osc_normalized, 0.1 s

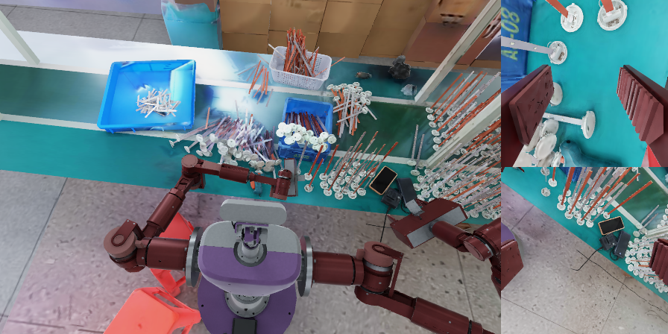R 183 -473 485, 57 1 -82, 48 -81 33, 92. L 444 -181 116, 38 -26 -89, -92 -11 -37, 46. Camera -160 -2 1329, 47 3 -88, 8 -100 2

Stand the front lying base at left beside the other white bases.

[0.000, 0.000, 0.000, 0.000, 0.000, 0.000, -1.00, 0.047, 0.056, -0.047, -0.018, 0.097, 0.221, 0.01]
